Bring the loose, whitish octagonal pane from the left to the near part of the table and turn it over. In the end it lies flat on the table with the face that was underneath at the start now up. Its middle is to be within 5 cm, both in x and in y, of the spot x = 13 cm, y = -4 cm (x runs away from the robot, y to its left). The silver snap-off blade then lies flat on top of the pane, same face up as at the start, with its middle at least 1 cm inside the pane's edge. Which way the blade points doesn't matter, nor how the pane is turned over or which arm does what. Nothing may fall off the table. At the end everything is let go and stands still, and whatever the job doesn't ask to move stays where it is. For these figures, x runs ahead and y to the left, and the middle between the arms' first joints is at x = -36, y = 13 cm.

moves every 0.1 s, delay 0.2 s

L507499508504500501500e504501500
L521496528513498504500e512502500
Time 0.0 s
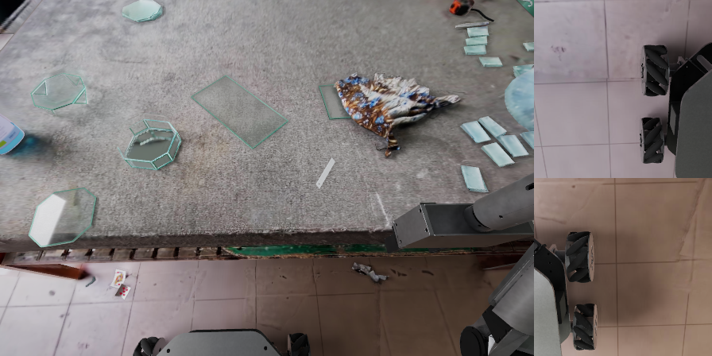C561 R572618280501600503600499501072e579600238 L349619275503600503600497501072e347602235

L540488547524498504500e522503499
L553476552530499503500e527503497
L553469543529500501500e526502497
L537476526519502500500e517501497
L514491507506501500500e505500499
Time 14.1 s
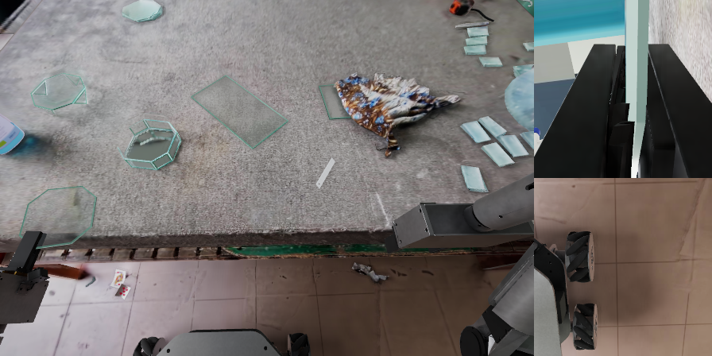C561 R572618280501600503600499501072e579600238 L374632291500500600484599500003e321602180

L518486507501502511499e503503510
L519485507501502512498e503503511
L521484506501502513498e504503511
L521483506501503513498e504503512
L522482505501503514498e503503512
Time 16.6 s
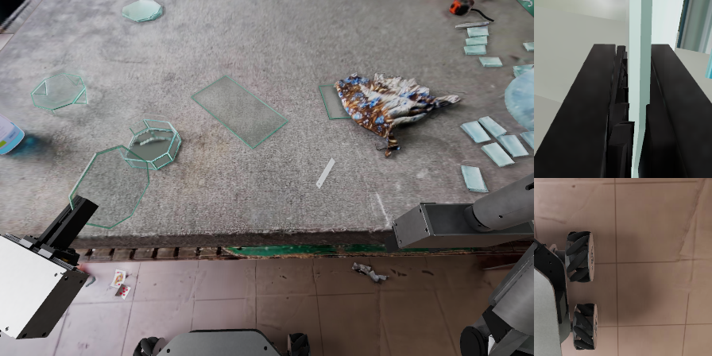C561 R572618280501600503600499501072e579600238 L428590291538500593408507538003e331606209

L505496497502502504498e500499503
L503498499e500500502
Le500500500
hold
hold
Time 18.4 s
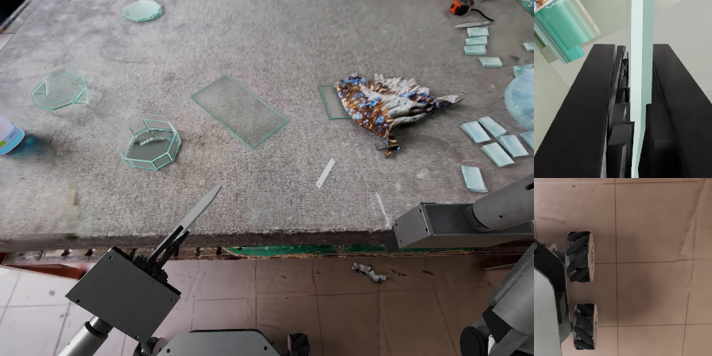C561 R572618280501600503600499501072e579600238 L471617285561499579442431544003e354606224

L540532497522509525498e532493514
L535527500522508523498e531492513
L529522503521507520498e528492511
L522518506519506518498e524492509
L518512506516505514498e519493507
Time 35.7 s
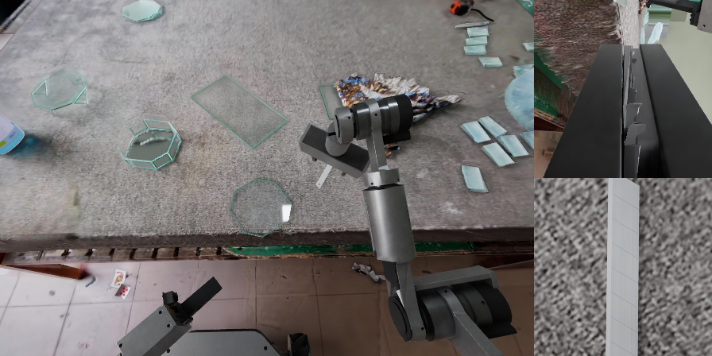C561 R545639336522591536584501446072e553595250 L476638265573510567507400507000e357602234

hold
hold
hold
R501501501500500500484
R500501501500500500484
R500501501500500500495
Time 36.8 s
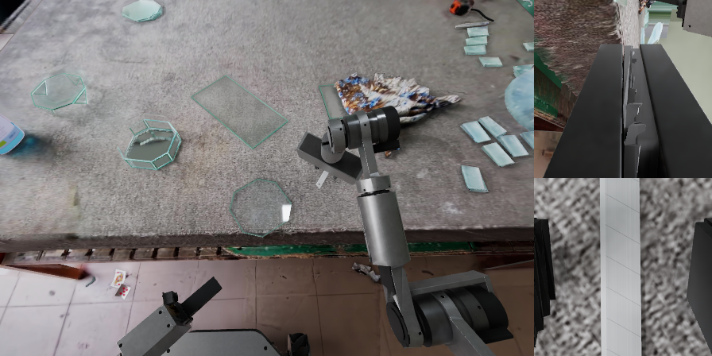C561 R544641337522591535584501446042e552596248 L476638265573510567507400507000e357602234

hold
hold
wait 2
R500502500500500500480
R500503500500500500480
R500502500500500500494
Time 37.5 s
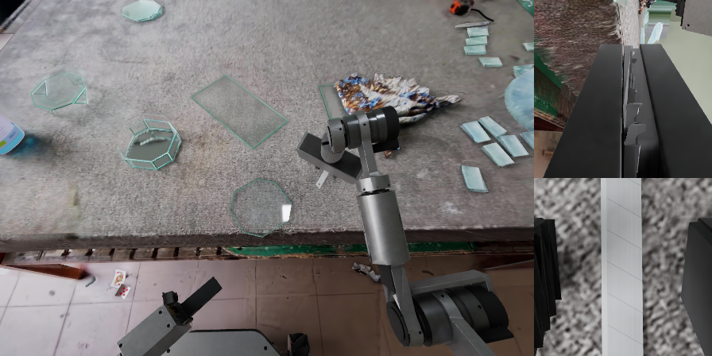C561 R544641337522591536584501446026e552596248 L476638265573510567507400507000e357602234

R500502500
R500501500500500500491
R500500499500500500491
hold
hold
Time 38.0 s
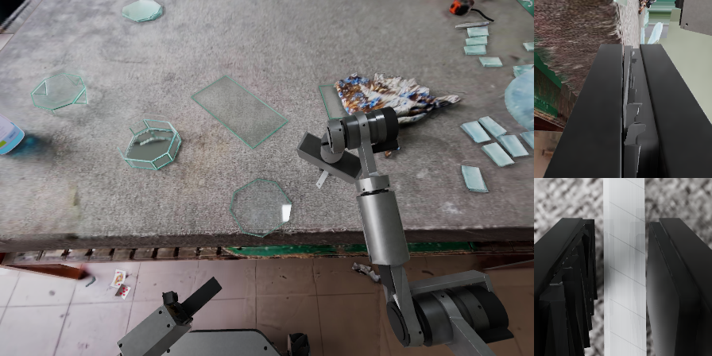C561 R544642338522591536584501446016e552596248 L476638265573510567507400507000e357602234

hold
hold
R500500500500500500494
R500500500500500500494
hold
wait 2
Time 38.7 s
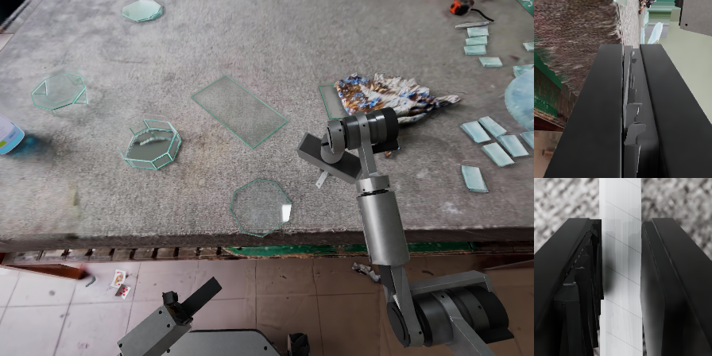C561 R545642337522591536584501446013e552596248 L476638265573510567507400507000e357602234

R500494498500500500505
R500489496
R500488495
R500488495
R500487495
R500487495
R500491497
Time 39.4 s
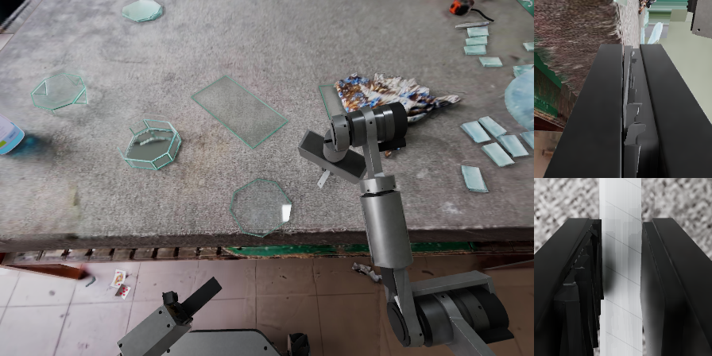C561 R545636334522591535584501445013e552596248 L476638265573510567507400507000e357602234

R500497499
hold
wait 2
R486503496e491501497
R451510483499498500500e469504489
R416514468499496500500e448505479
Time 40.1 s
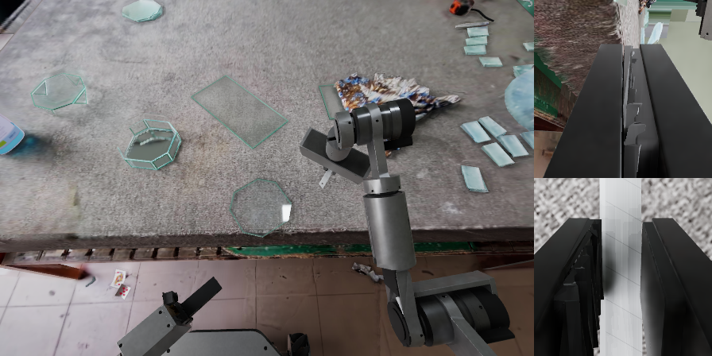C561 R543634333523591535584500445013e548596246 L476638265573510567507400507000e357602234

R400511458500495500500e439503471
R409504458501495501500e446499471
R441499470501496501500e465497479
R476499487e486498492
R495500497
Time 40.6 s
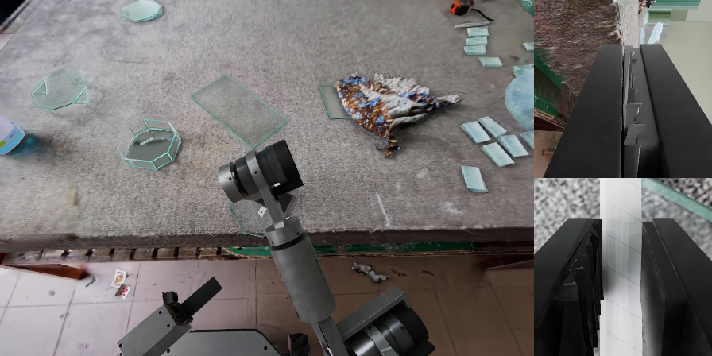C561 R500638313519591537588501452013e528598236 L476638265573510567507400507000e357602234

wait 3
R500502500
R500504500
R500504500e511501509
R500503500e514500512
R502504501
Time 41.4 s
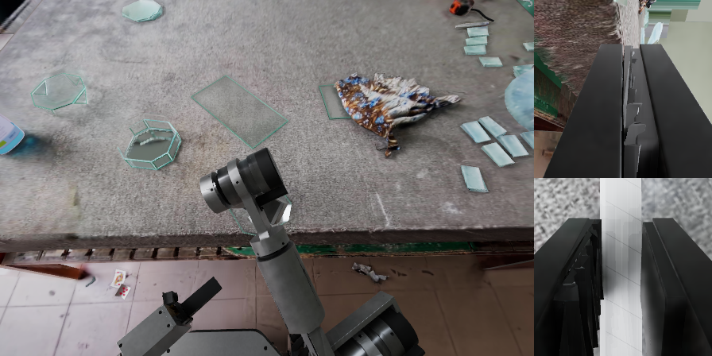C561 R499639313519591537588502452013e526597234 L476638265573510567507400507000e357602234

R501502501500500499514
R500501500500500500513
hold
hold
hold
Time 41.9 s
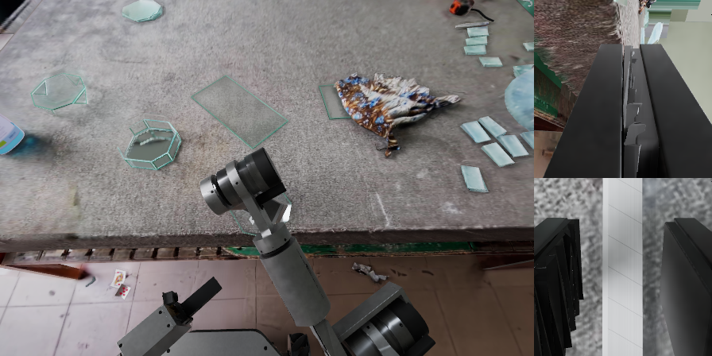C561 R500640313519591538588501452027e529598237 L476638265573510567507400507000e357602234

hold
R500494500500500500519
R500488500500500500519
R500490500e508496513
R499496500e509497511
R501499502
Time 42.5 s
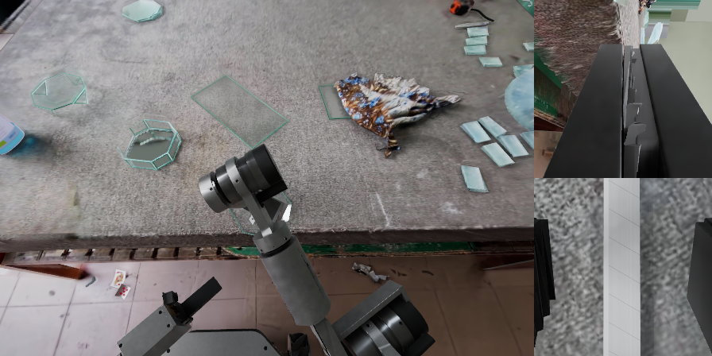C561 R499637313519591537588501452046e529597238 L476638265573510567507400507000e357602234

hold
hold
R506493500e502499503
R523477500499501500500e511498508
R540460498e521497514
R550451494e528497517
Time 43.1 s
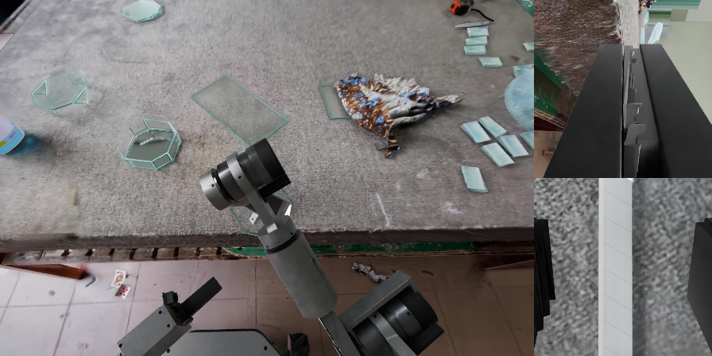C561 R504632313520591536588500452046e534596242 L476638265573510567507400507000e357602234

R552450489e529496516
R542460487e525496513
R527475490502500500500e517497508
R510491497e507500502
R502499500
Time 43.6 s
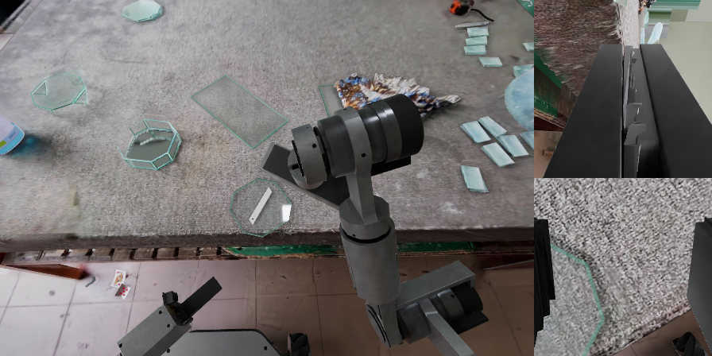C561 R527610308520591537587501451046e545595249 L476638265573510567507400507000e357602234

hold
hold
hold
hold
hold
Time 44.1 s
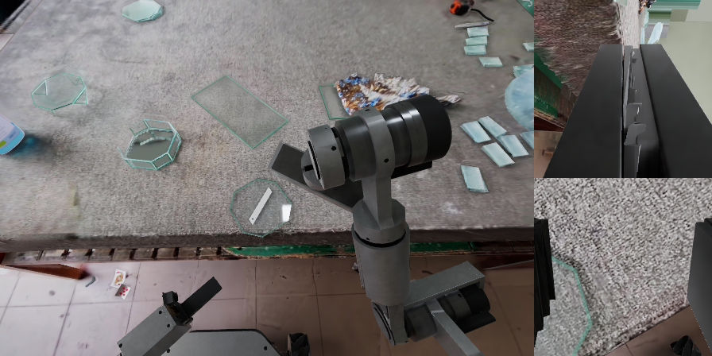C561 R527609308520590538587501451046e546595249 L476638265573510567507400507000e357602234

hold
hold
hold
hold
hold
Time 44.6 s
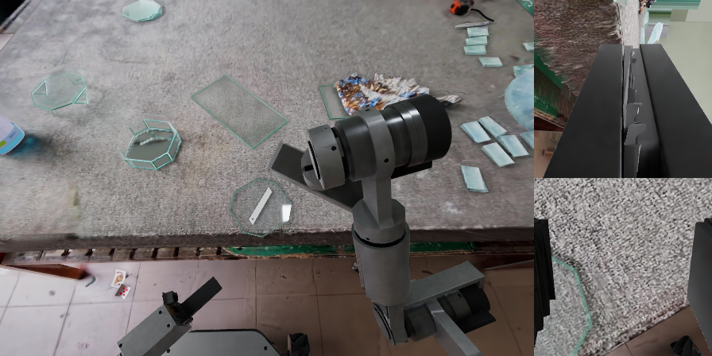C561 R527609308520590538587501451046e546595249 L476638265573510567507400507000e357602234

hold
hold
hold
hold
hold
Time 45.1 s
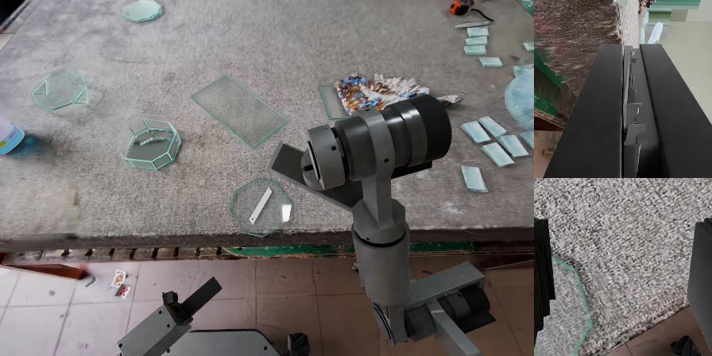C561 R527609308520590538587501451046e546595249 L476638265573510567507400507000e357602234

done
